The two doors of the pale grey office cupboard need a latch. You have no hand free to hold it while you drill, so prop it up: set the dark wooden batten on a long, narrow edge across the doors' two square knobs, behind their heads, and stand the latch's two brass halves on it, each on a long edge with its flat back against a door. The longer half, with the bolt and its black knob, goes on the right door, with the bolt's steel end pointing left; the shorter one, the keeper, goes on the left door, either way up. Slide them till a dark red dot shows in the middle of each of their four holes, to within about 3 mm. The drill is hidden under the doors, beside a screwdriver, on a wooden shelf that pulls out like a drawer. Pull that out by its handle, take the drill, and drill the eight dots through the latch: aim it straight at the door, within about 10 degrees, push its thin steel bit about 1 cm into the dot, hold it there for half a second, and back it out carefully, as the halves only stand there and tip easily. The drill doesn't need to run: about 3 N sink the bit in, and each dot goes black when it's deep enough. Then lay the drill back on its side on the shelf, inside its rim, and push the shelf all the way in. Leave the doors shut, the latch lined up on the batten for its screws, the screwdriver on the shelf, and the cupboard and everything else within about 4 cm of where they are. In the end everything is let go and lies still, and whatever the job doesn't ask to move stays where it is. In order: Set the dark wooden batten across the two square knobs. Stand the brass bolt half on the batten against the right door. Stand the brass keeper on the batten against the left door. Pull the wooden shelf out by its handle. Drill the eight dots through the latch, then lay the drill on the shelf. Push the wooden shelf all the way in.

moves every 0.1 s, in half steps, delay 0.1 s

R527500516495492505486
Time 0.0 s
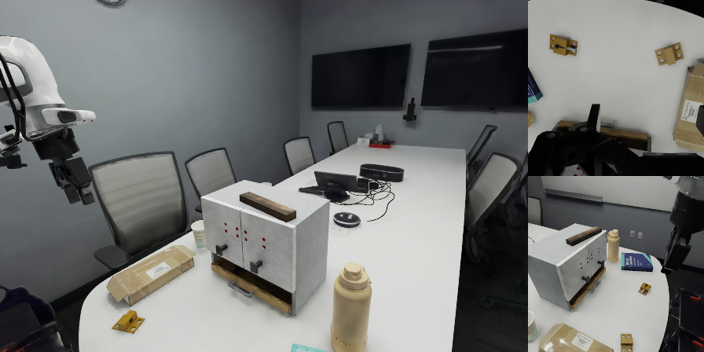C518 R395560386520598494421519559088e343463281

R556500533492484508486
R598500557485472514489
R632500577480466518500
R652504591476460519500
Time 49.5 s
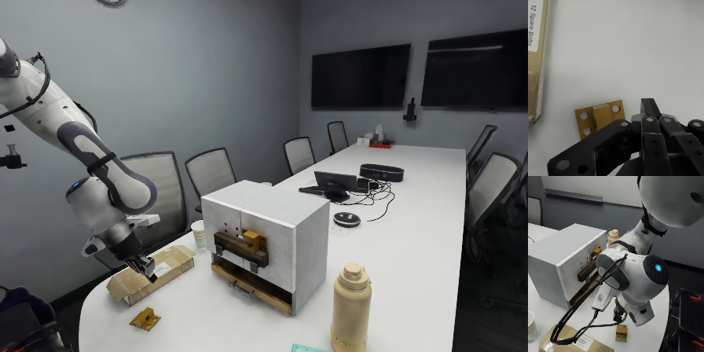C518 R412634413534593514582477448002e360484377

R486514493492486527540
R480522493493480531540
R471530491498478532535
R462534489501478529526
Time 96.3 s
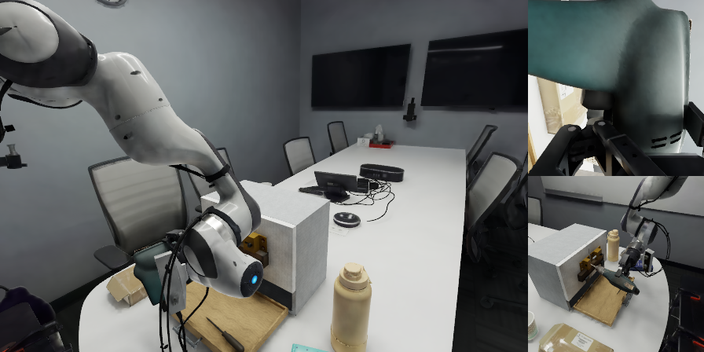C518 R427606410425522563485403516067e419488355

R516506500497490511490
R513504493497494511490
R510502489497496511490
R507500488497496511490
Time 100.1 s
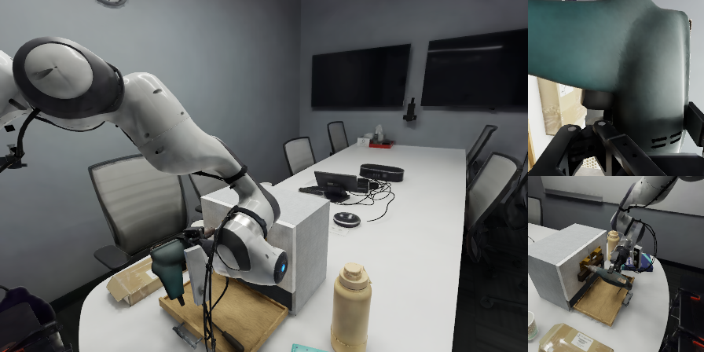C518 R435607416419519555488402516067e424498357

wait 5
R501502502
R502502506
R504502509
R507502511
R509502512
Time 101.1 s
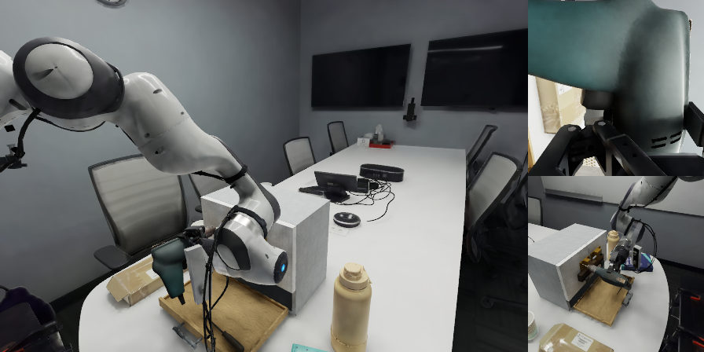C518 R436607417419519556489402516067e424498357

R511502512
R512502515
R515502517
R515502517
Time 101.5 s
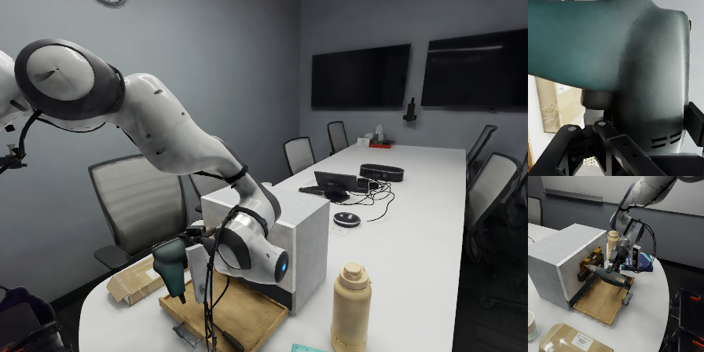C518 R436607417419518555489402516067e425499357

R512504515
R510504514
R509502512
R509502510
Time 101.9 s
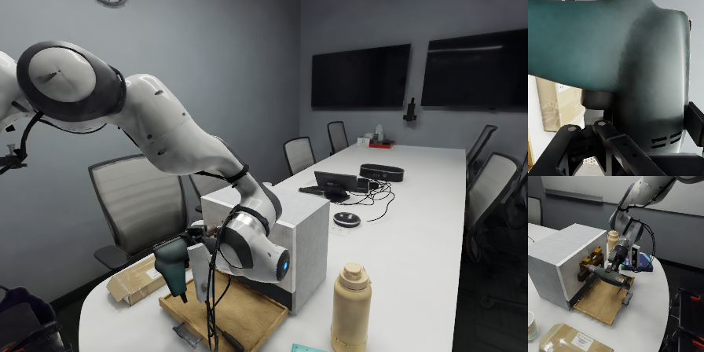C518 R436607418419518555489402516067e425499358

R509502510
R507502511
R506502509
R503502505
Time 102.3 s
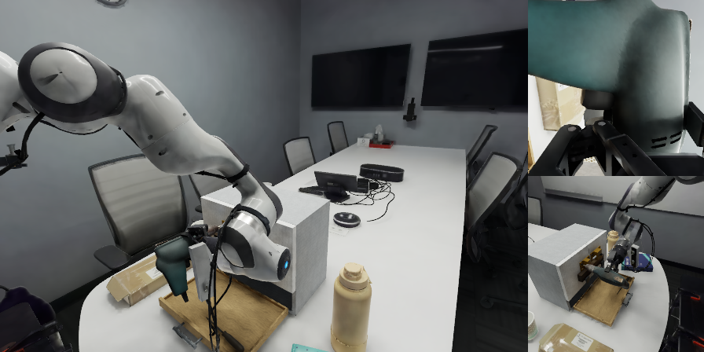C518 R437607419419519555489402516067e425499358

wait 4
R497502495
R491502490
R491502488
R488502487
R488502487
R488500487
R488500487
R488500487
R488500485
R488500485
R484500479
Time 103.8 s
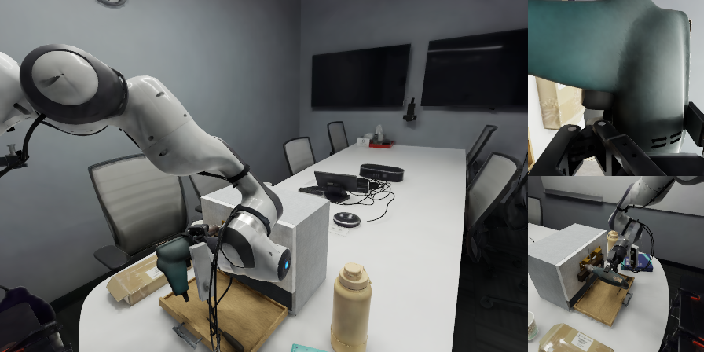C518 R437607419419518555489402516067e425500358

R481498476
R478496471
R474494465
R470498456
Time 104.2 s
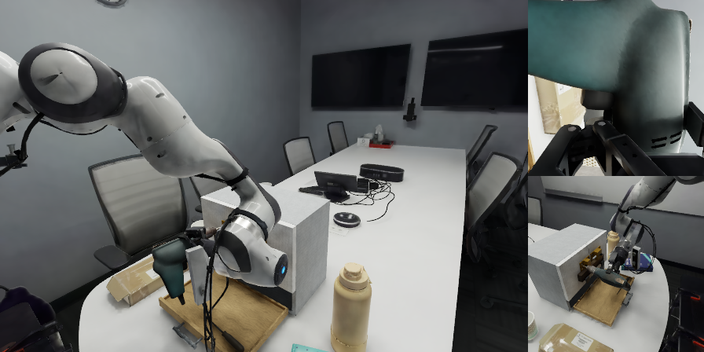C518 R435608417419517556490402516067e425499358

R464502449500498494490
R470512456500496494490
R476520465500496494490
R488524478498494494490
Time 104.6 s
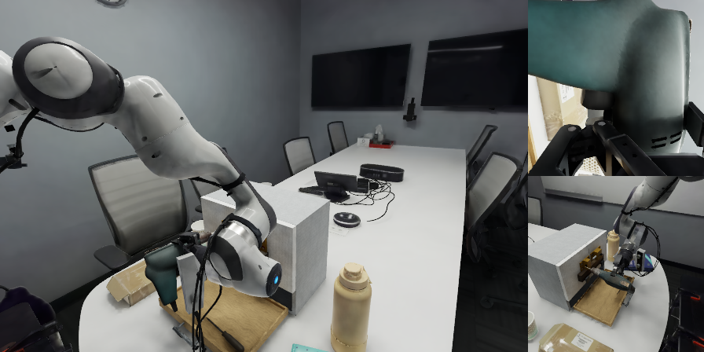C518 R432610413420517557491402516067e425498357

R495528489498494494490
R506524500501494496490
R513520509501494496490
R517516516501494496490
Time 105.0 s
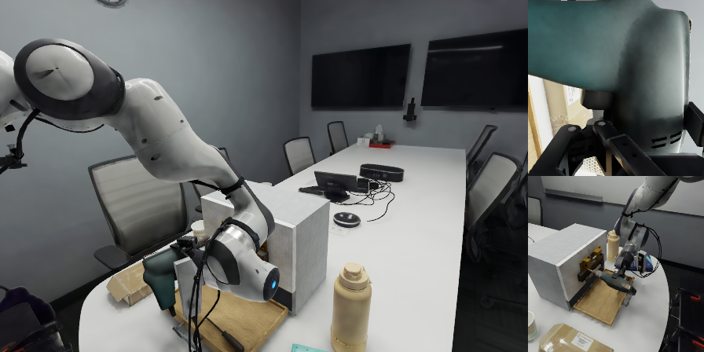C518 R431612412420518557490402517067e425499357

R520512522501494496490
R520510520
R519508518
R516508512
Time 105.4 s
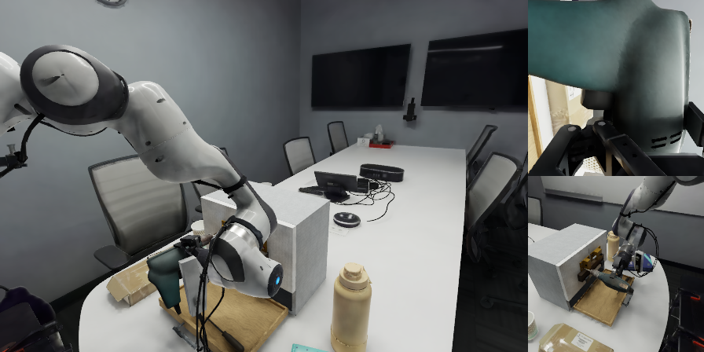C518 R433613414419519556488402516067e425500358

R513508509
R510508508
R508508508
R506506507
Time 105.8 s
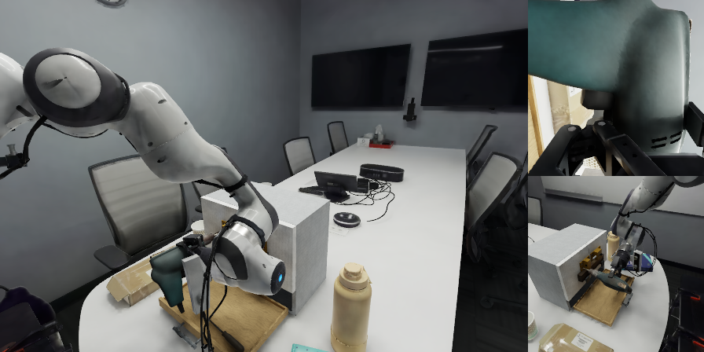C518 R434613415419519556487402516067e425501358

R505506505
R505504505
R505504503
R505504503
R505504503
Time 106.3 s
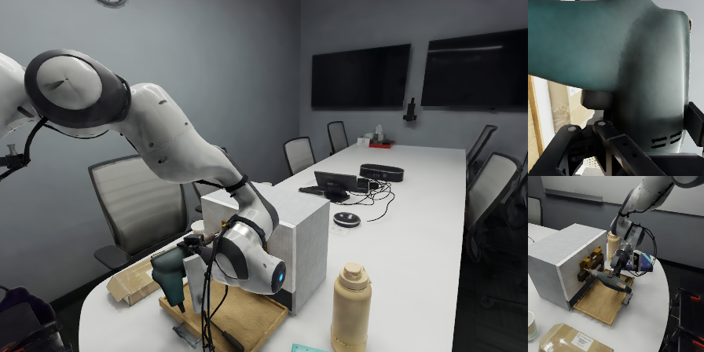C518 R435613416419520556487402516067e426502358

R502504501
hold
hold
R499496496
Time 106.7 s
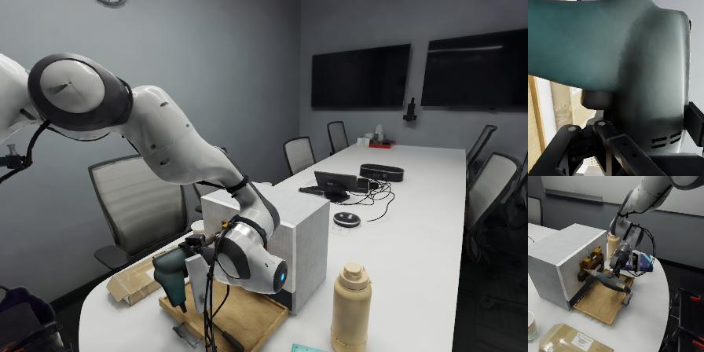C518 R435614416419520555487402516067e426503359

R497496497
R499494496
R499494496
R499496496
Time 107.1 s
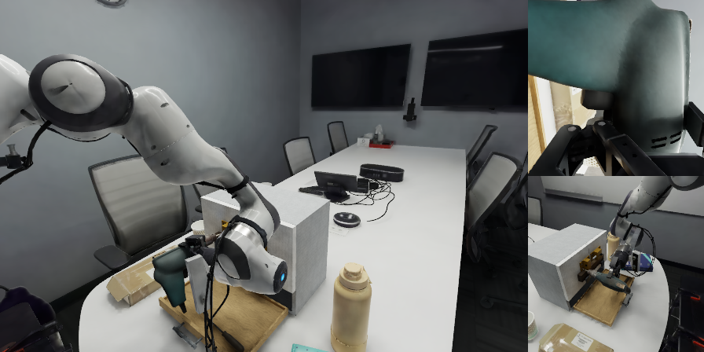C518 R435614416419520555487402516067e426503359

R499498496
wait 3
R500498500
R501498504
R504498507
R507498511
R507500513
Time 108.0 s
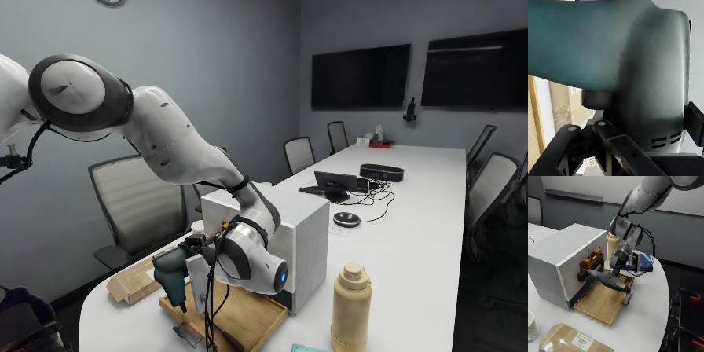C518 R436614416419519555488402516067e426503359

R510500514
R510502516
R511502518
R511502518
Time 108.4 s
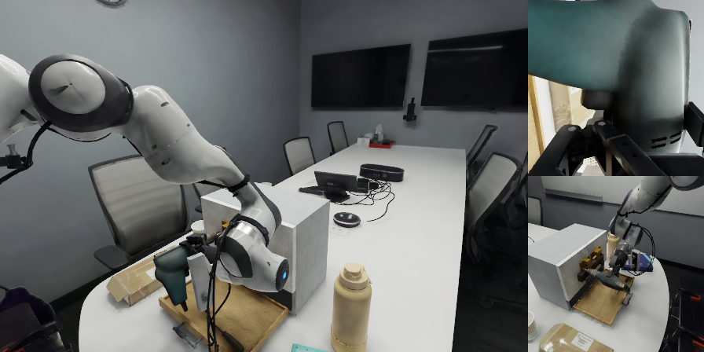C518 R436613417419519555488402516067e426503359

R508504516
R508504514
R505504513
R505502513
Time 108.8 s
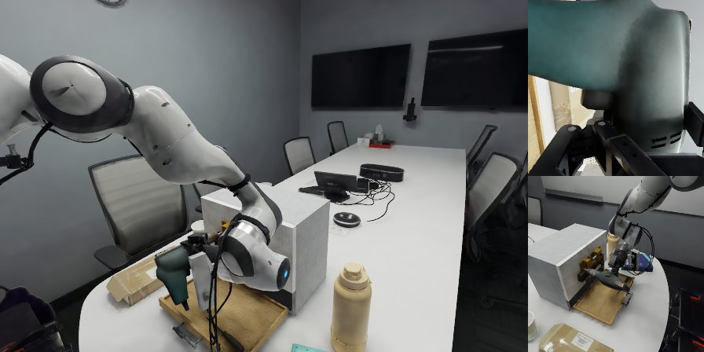C518 R437613417419520555487402516067e426503359

R505502513
R505502513
R504502509
R504502507
R503502505
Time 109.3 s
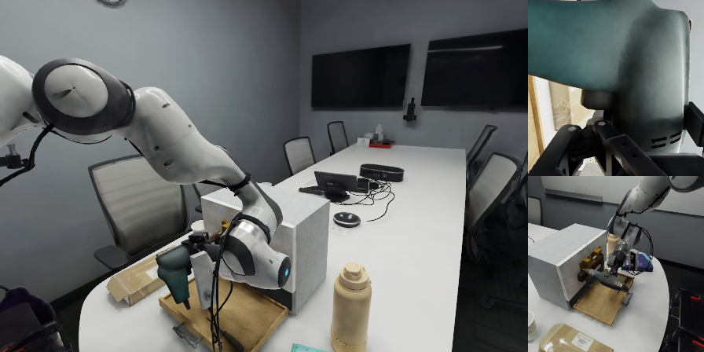C518 R437614419418520554487402516067e426504359

hold
hold
hold
hold
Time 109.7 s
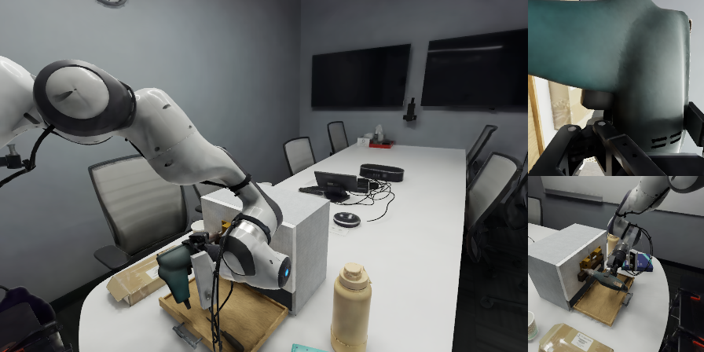C518 R437614419418519555487402516067e427504359

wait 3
R496500493
R493500489
R490500486
R488500485
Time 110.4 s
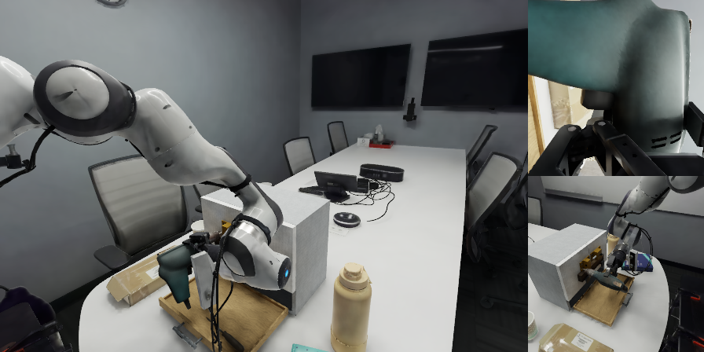C518 R437614419419519555488402516067e427505359

R488500485
R486498487
R486498487
R485498489
R485498489
R487498489
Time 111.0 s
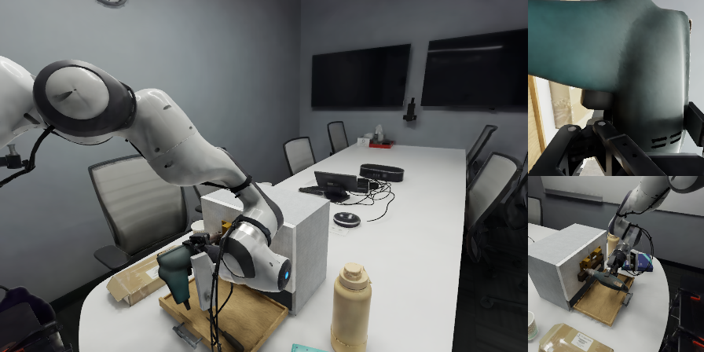C518 R437614419419519556488402516067e427504359

R484496486
R483496482
R479494476
R478494473
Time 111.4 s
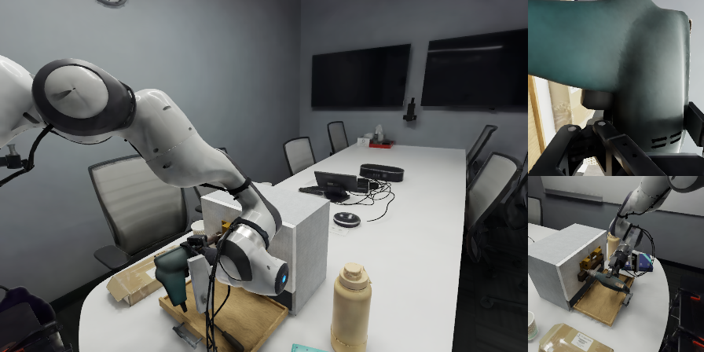C518 R436614417419518556489402516067e427504359

R469494461
R460496448
R453496438499496496490
R449496433499494496490
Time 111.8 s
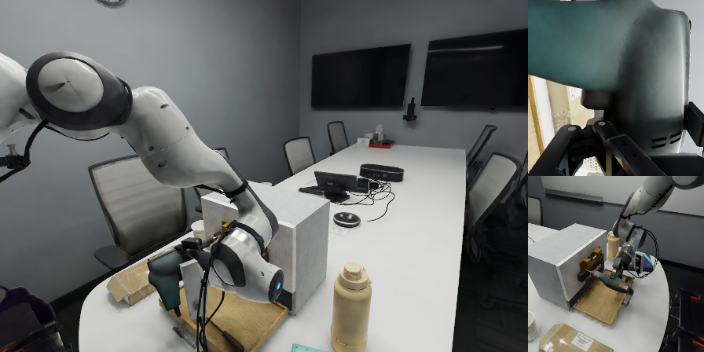C518 R432614413419517557490402516067e426502358

R473496435498492494490
R497494439498490494490
R524494442498488494490
R541492444498486494490
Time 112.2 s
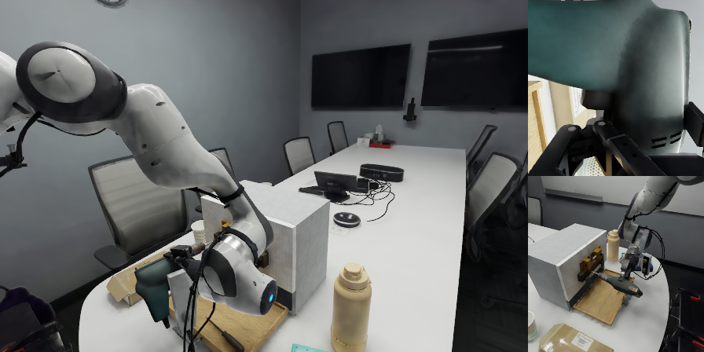C518 R428615404419518555490402516067e426500357

R552490445501484496490
R559492448501484498490e533524469
R556496461502486499490e533530475
R551502474501486502490
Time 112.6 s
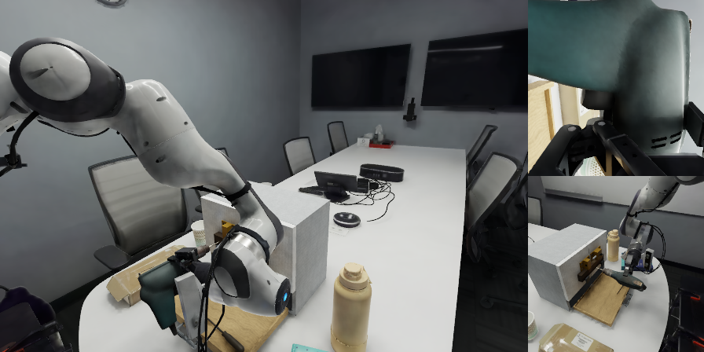C518 R435613398417520552486402516067e428500354

R541506498501488502490
R533510514499490504490
R527512524497490505490
R526510528497490505490
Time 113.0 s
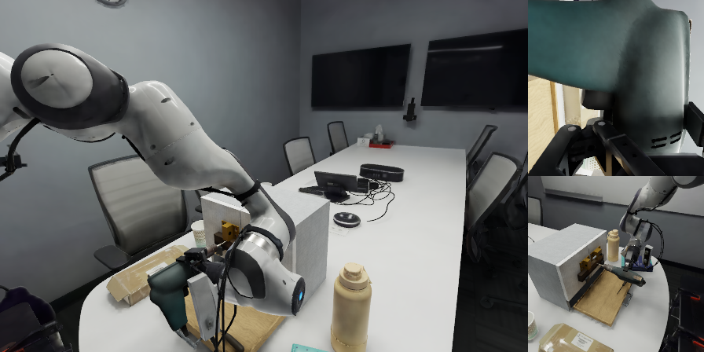C518 R441613397416520551485402515067e430502352

R530508529499492504490
R532506529499494504490
R532506527
R531506525
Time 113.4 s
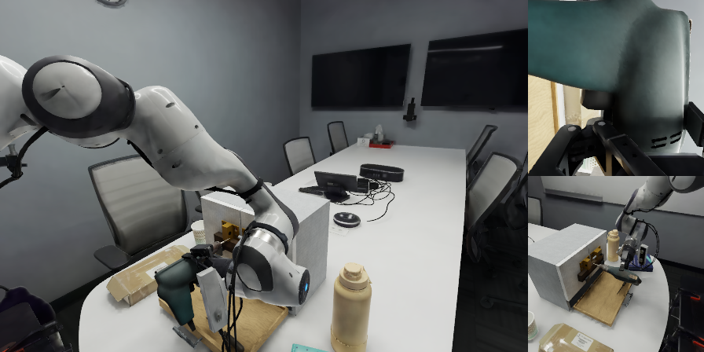C518 R443613401415521549485402515067e431505353

R526506522
R523506519
R519504516
R516504514
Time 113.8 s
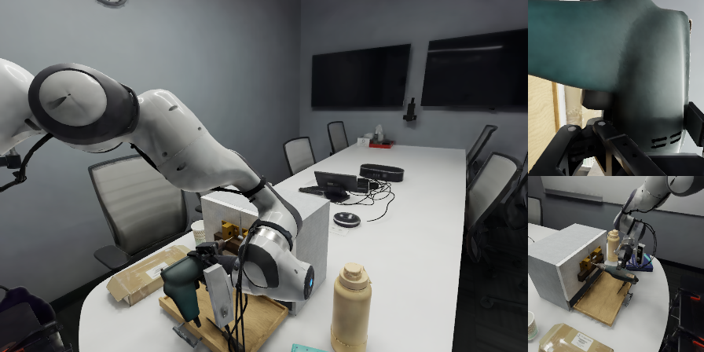C518 R446613403415521548485402515067e432507353

R516504512
R514502513
R513502511
R511502510
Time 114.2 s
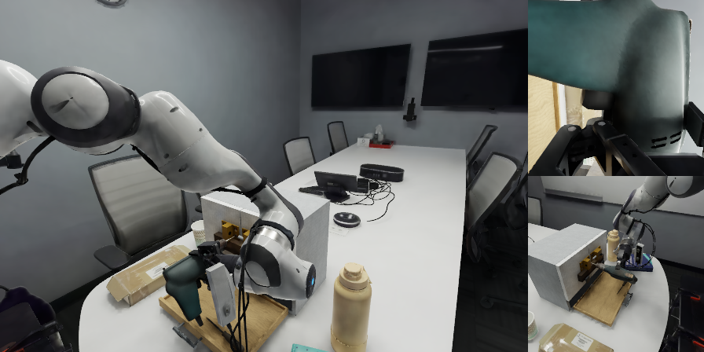C518 R447613404415521548485402515067e432508353

R510504508
R508504508
R508504508
R508504506
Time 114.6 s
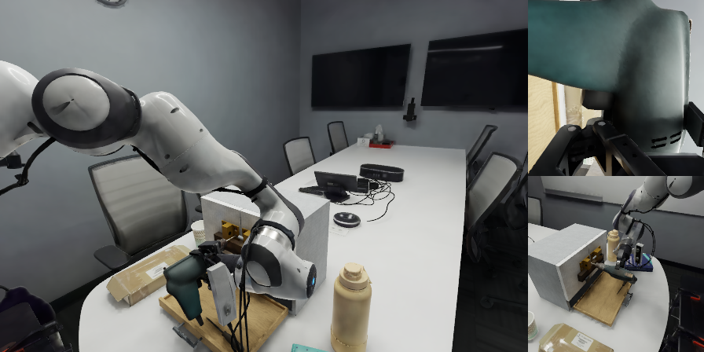C518 R447613404415520548485402515067e432509353

R507504504
R505502503
hold
hold
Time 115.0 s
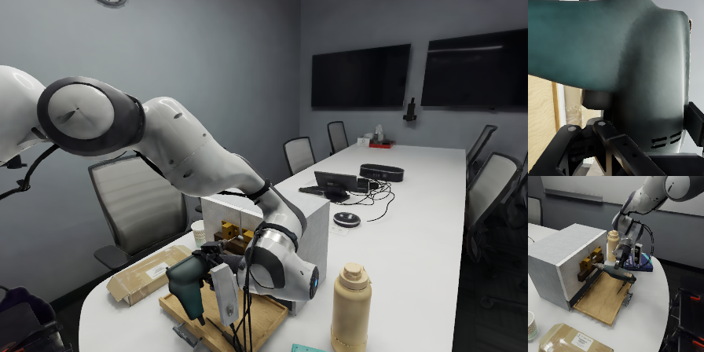C518 R448614405414519548487402515067e433511353

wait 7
R501498502
R502498506
R504498507
R507498511
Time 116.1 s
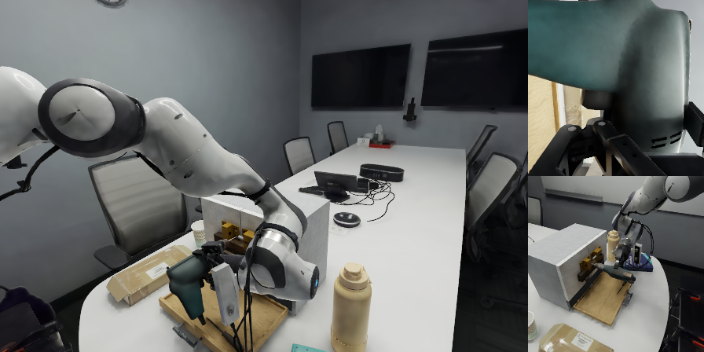C518 R448614405414519548487402515067e434511353

R509498512
R512500513
R512500513
R515502517
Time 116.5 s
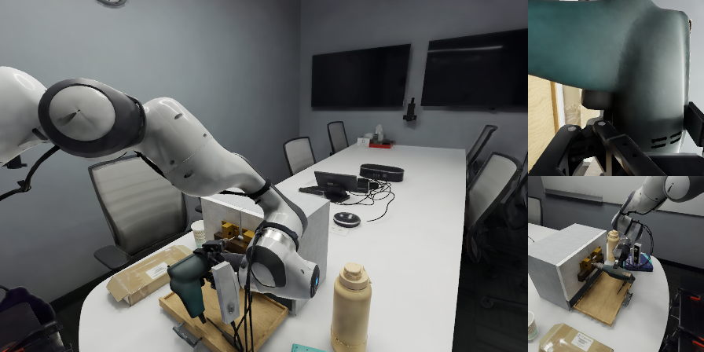C518 R449613406414518548487402515067e434511353

R512502515
R512502513
R509504512
R509504510
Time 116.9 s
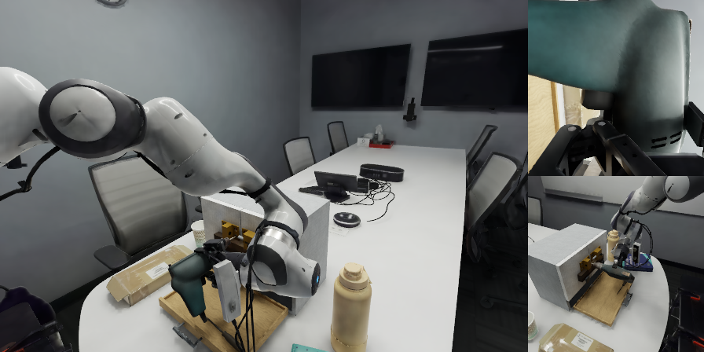C518 R449613407414519548487402516067e434511353

R509504510
R509502510
R506502509
R503502505
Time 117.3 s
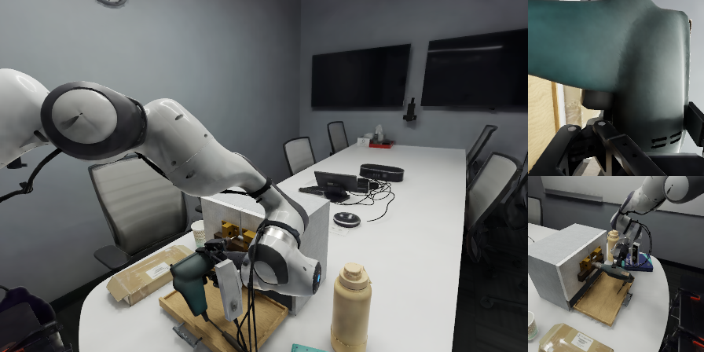C518 R450614408414519547487402515067e434512353

hold
hold
hold
hold
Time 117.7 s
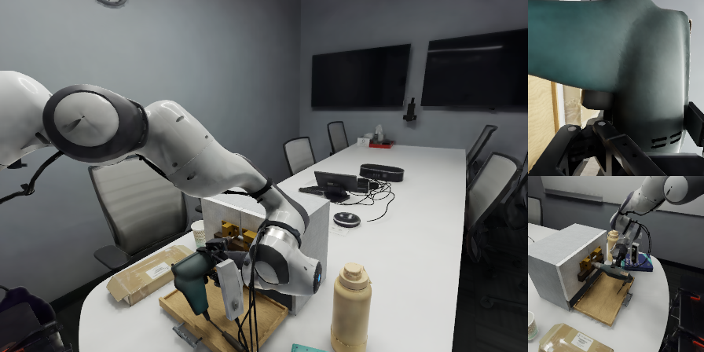C518 R450614408414519548487402515067e434513353

hold
R496500493
R493500487
R490500486
R490500484
R488500487
R488498487
R489498488
R489498488
R488498487
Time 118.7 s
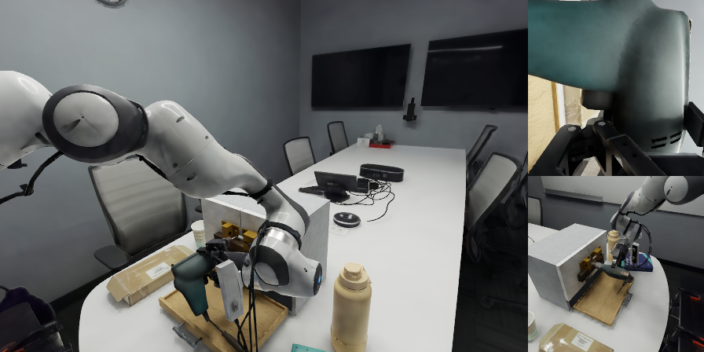C518 R450614408414518548487402515067e434513353

R489496488
R488496485
R486494479
R480494472
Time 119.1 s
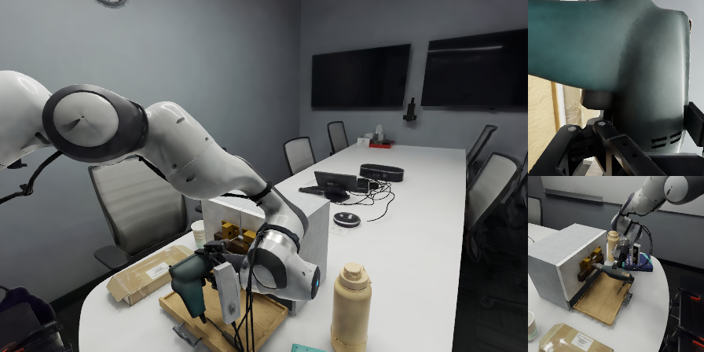C518 R449614407414518548489402515067e434513353

R476494465
R470490456500498494490
R465488451498496494490
R469476459498496492490
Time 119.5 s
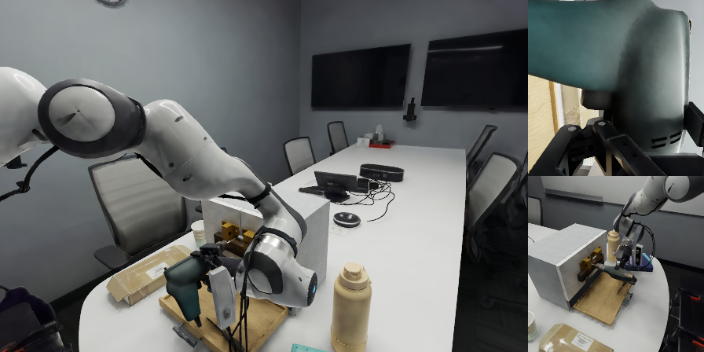C518 R447614404414516549490402515067e434511352

R476466471498496492490
R486460485498496492490
R492460494498496492490
R501470502498494492490
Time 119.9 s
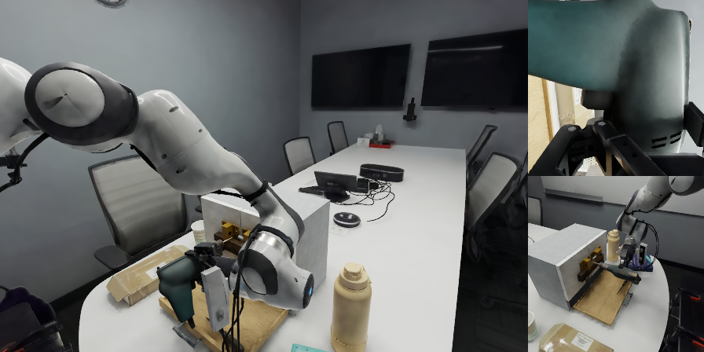C518 R444610401415516550490402514067e433506352

R506482509498494492490
R511492512497494495490
R514498513495496495490
R516500514495496495490
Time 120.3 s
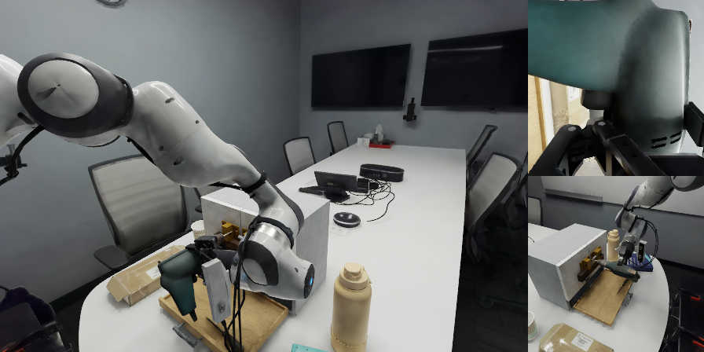C518 R445607402415517549489402513067e431504352

R516502514497496497490
R514502513497496497490
R511504512
R511506512
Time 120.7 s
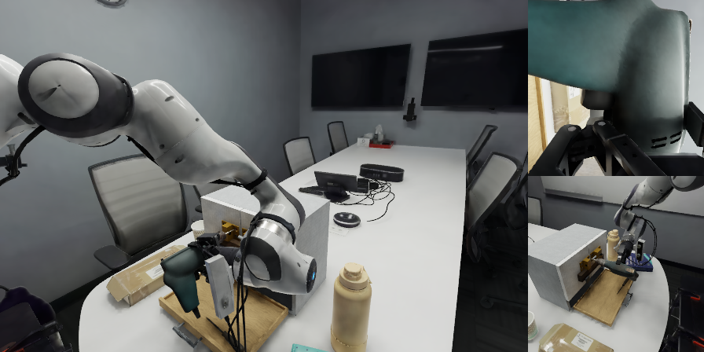C518 R447606404415518549488402514067e431504352

R509508510
R508508508
R508508508
R508508506
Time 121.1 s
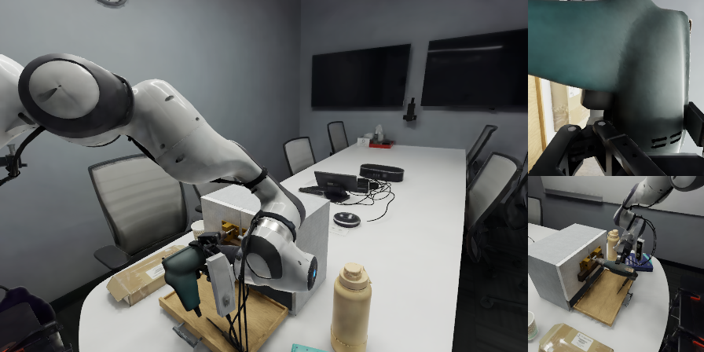C518 R447606404415518549487402514067e431504352

R506508507
R503506503
R501504502
hold
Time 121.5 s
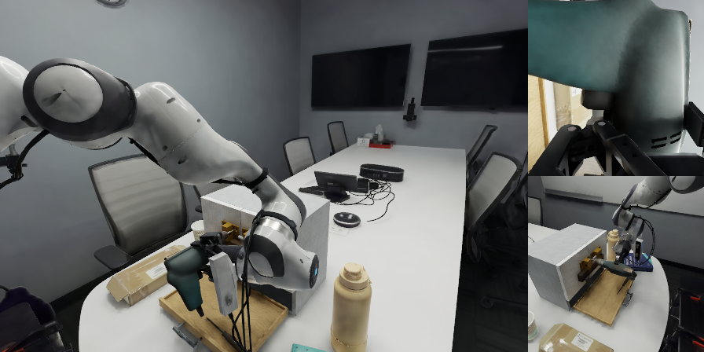C518 R448607405414519548487402515067e432505352

hold
R501496496
R501496496
R501496496
R501496496
R501496496
R499498498
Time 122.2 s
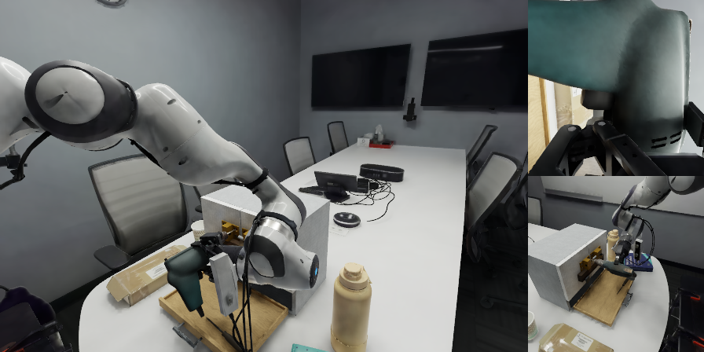C518 R448607405414519547487402515067e432506353

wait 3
R501498504
R503498505
R506498509
R509498512
R510500514
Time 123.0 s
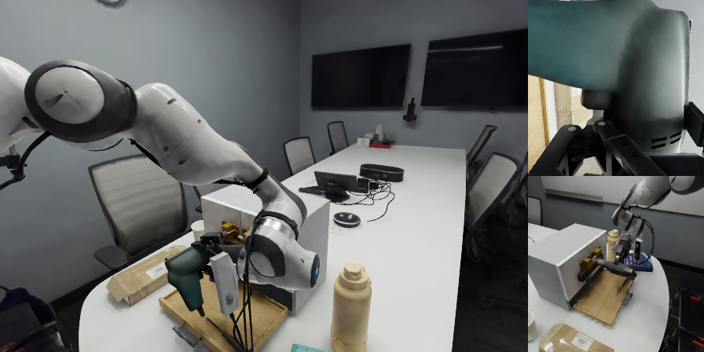C518 R448607405414519547486402515067e432506353

R510502516
R510504516
R511506518
R508506516
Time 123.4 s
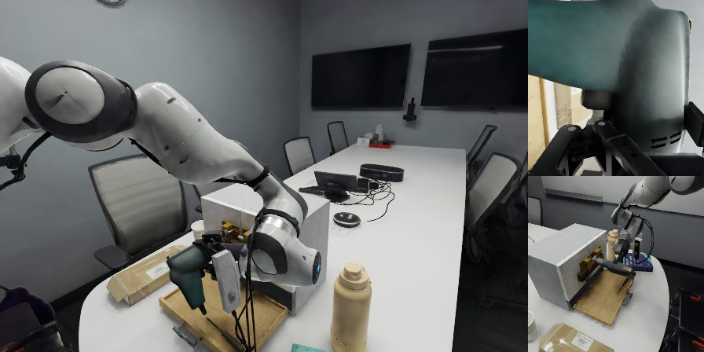C518 R449606406414520547486402515067e432506353

R508506516
R506506515
R505506513
R505506513
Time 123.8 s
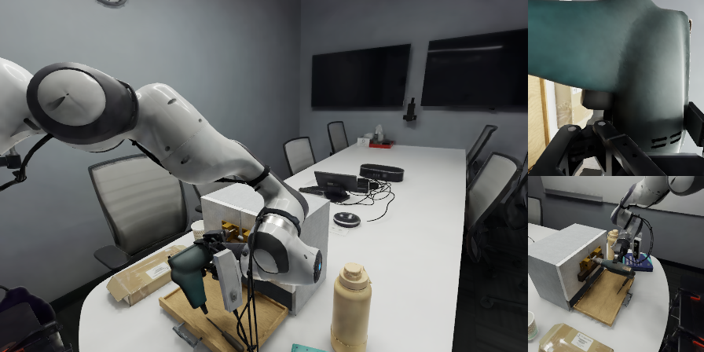C518 R450606406414520547486402515067e432507353

R504506514
R503504512
R503504510
R503502505
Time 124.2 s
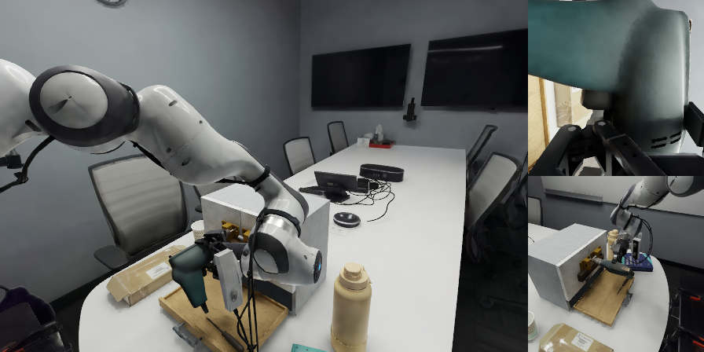C518 R450607408414519547486402515067e432508353

hold
hold
hold
hold
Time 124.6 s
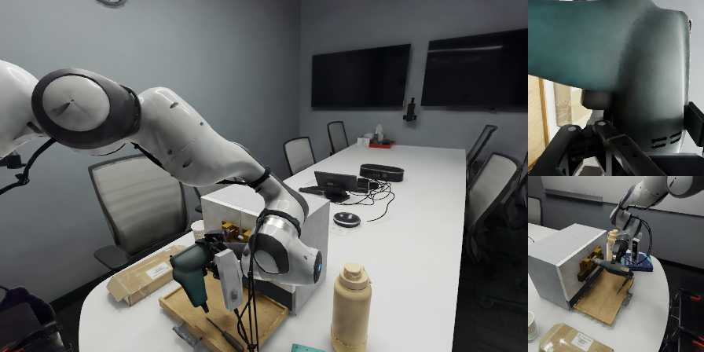C518 R450607408414519547487402515067e432508353

hold
hold
hold
hold
